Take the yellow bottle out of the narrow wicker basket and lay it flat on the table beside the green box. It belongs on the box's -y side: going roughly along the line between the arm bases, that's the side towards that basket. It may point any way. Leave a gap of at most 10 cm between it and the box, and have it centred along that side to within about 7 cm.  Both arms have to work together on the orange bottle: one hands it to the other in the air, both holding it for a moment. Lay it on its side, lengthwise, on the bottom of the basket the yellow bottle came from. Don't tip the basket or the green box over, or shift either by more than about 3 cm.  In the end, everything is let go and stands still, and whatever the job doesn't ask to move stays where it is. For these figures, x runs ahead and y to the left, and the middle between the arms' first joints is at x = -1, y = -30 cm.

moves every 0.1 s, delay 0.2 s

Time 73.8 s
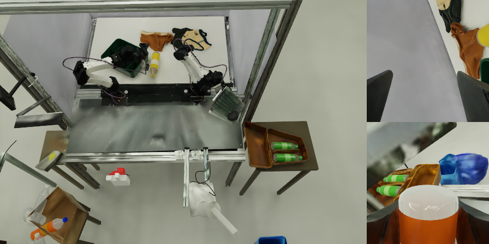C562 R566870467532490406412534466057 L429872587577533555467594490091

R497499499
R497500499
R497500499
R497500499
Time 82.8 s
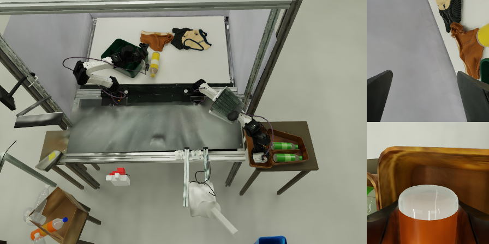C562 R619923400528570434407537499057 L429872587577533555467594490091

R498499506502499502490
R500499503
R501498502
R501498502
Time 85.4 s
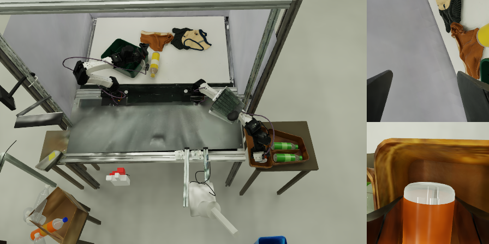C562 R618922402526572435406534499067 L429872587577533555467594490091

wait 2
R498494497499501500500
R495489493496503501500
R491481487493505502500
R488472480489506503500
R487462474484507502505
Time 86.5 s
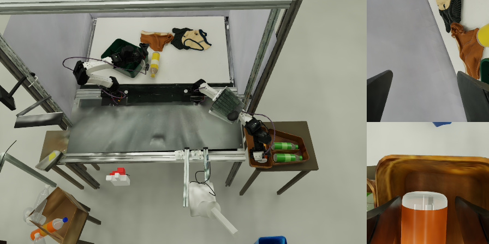C562 R615919397518566427404527502073 L429872587577533555467594490091

R488439471479508498500
R489438473480507497500
R489439475481507497500
R490446480485506496500
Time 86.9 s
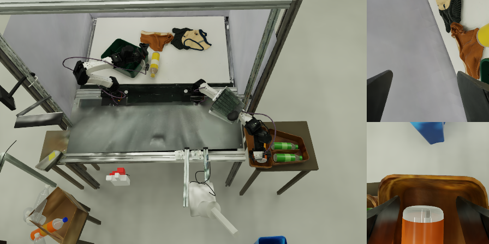C562 R613914392512558419403525503075 L429872587577533555467594490091

R491454484488505496500
R493457487490504495500
R495458487490503495500
R495458488490503495500
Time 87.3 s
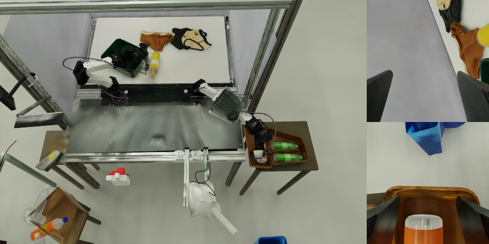C562 R612911390510554416403524504075 L429872587577533555467594490091

R495457488490503495500
R495458488490503495500
R495460489491502495500
R496460489491502495500
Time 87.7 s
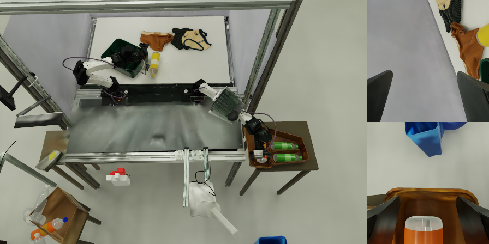C562 R612910390509553415403524504075 L429872587577533555467594490091

R495461490492502495500
R495462490492502495500
R495462491492502495500
R495462491492502495500
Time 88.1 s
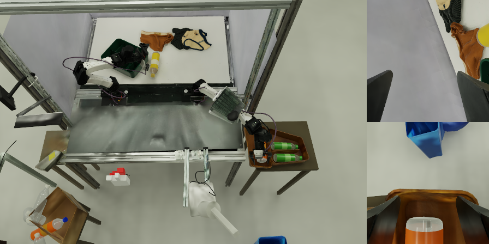C562 R612909389510552415403524504075 L429872587577533555467594490091

R495463491492502495500
R495463490492502495500
R495465490493502495500
R495466491493502496500
R495466491493502496500
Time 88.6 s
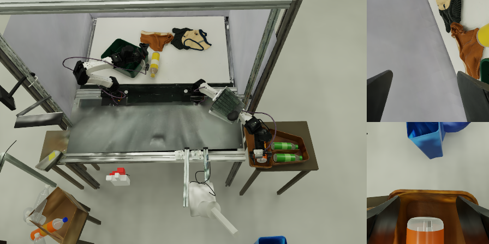C562 R612909389510551415403525504075 L429872587577533555467594490091

R495467491493502496500
R495467491494502496500
R495467491494502496500
R495468491494502496500
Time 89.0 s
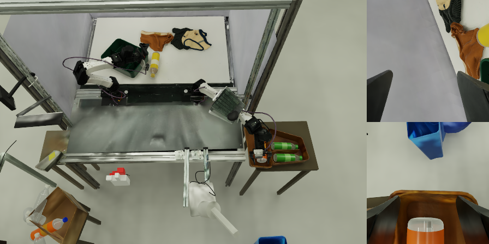C562 R612908389510551414403525504075 L429872587577533555467594490091

R494484493496502498500
R493498495
R493499495
R493491494497502499500
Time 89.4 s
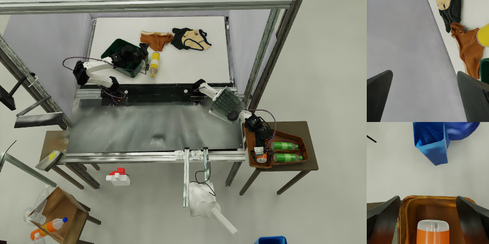C562 R612902388511548413404527503075 L429872587577533555467594490091

R494488493497502498500
R494487493497502498500
R495478492495502497500
R494479492495502497500
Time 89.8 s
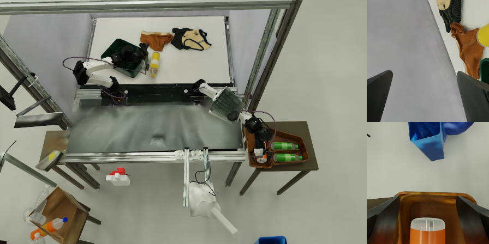C562 R612905389510550414403526503075 L429872587577533555467594490091

R494484493496502498500
R494485493496502498500
R494480492495502497500
R494480492495502497500
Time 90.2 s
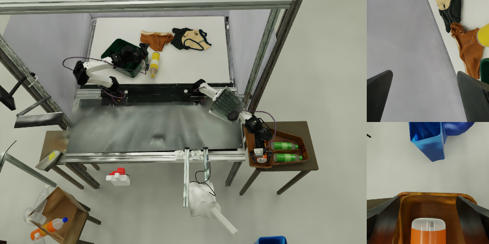C562 R612905389510549414403526503075 L429872587577533555467594490091

R495478492495502497500
R495473492494502496500
R495471491494502496500
R495472491494502496500
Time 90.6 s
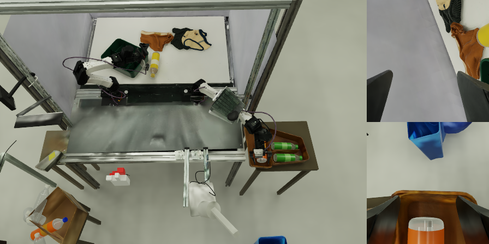C562 R612907389510551414403525503075 L429872587577533555467594490091

R500463487491502492500
R504456483487501489500
R508448479484501485500
R510448478483500483500
R510447480483499482500
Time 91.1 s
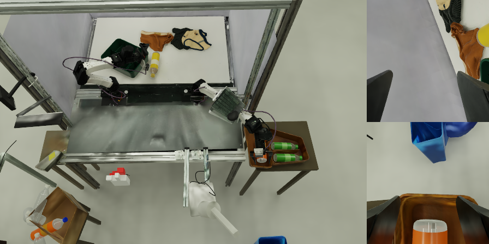C562 R613903387512546412404529502075 L429872587577533555467594490091

R510446481484499482500
R507454485487499485500
R504454488489500487500
R503461490491500489500
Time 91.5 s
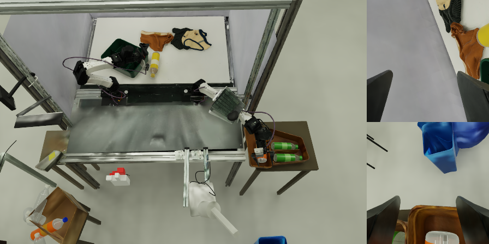C562 R616897384516537408407537499075 L429872587577533555467594490091

R501467492493500491500
R500471493493500492500
R500481494495500494500
R499485494496500494500
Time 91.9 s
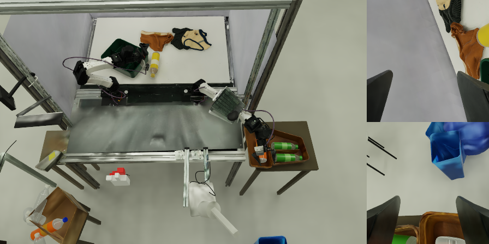C562 R617892383518532407409541497075 L429872587577533555467594490091

R499477494495500494500
R499476494495500494500
R499476494495500494500
R499475494495500494500
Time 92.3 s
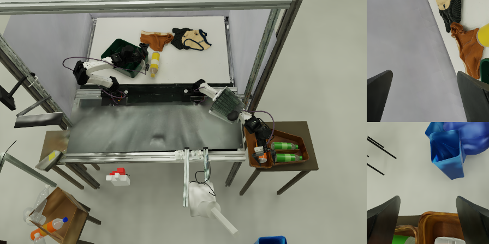C562 R617894383517533407409541497075 L429872587577533555467594490091

R499475494495500494500
R499475494495500494500
R499479495496500494500
R499483495497500495500
R499483495497500495500
R499483495497500495500
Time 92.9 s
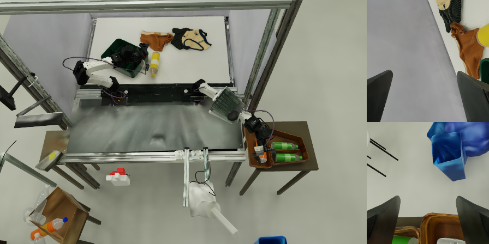C562 R617892383518531407409542497075 L429872587577533555467594490091

R499490495498500495500
R498498496499500497500
R498499496499500497500
R499499496499500497500
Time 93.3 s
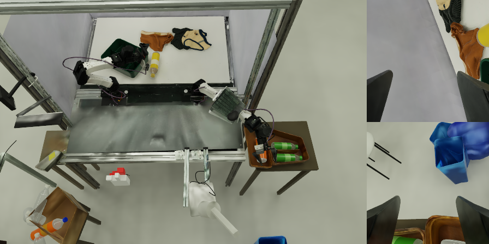C562 R617888383518529406410543496075 L429872587577533555467594490091

R498487495497500495500
R499477494495500494500
R499477494495500494500
R499478494495500494500
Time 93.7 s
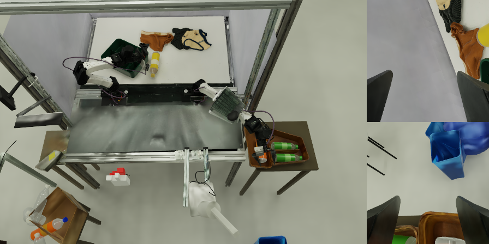C562 R617893383517533407409541497075 L429872587577533555467594490091

R499478494495500494500
R499478494495500494500
R499478494495500494500
R499478494495500494500
R499479495496500494500
R499481496497500495500
R500484498497499497500
R501485500498499498500
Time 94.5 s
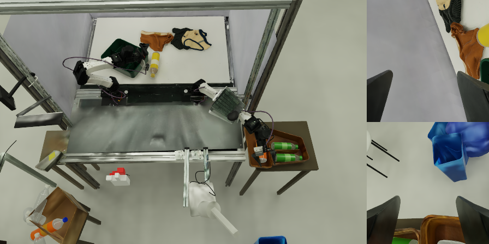C562 R616892381518530406410544497075 L429872587577533555467594490091

R501494501
R501496502
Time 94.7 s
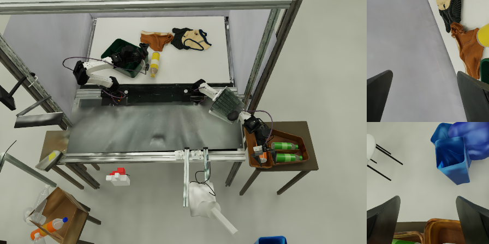C562 R616889381518528406411545496075 L429872587577533555467594490091

done
